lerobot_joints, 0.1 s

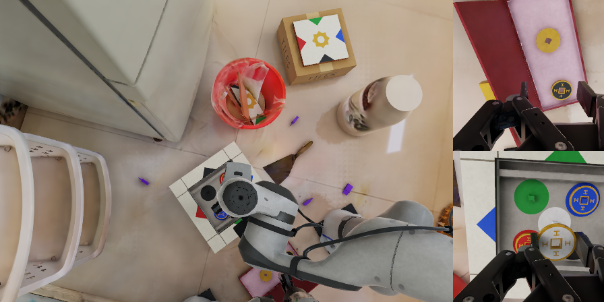R joints 29 -9 14 -145 5 135 32, 319 1 169, -2 0 -100, -16 99 1, 44. L joints -77 -31 -18 -168 -14 137 20, -15 -11 149, -1 0 -100, 98 -20 -1, 56. Camera 373 42 1100, 8 -11 -99, -49 -87 5
{"right_j1.pos": 29.4, "right_j2.pos": -8.9, "right_j3.pos": 14.5, "right_j4.pos": -145.2, "right_j5.pos": 4.5, "right_j6.pos": 135.4, "right_j7.pos": 32.1, "right_grip.pos": 50, "left_j1.pos": -77.3, "left_j2.pos": -31.1, "left_j3.pos": -17.6, "left_j4.pos": -168.5, "left_j5.pos": -14.3, "left_j6.pos": 137.2, "left_j7.pos": 20.4, "left_grip.pos": 64}

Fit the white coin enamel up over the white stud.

{"right_j1.pos": 28.9, "right_j2.pos": -2.3, "right_j3.pos": 16.4, "right_j4.pos": -144.9, "right_j5.pos": 1.1, "right_j6.pos": 142.2, "right_j7.pos": 42.3, "right_grip.pos": 5, "left_j1.pos": -77.4, "left_j2.pos": -31.2, "left_j3.pos": -17.9, "left_j4.pos": -168.4, "left_j5.pos": -14.0, "left_j6.pos": 137.1, "left_j7.pos": 19.9, "left_grip.pos": 63}
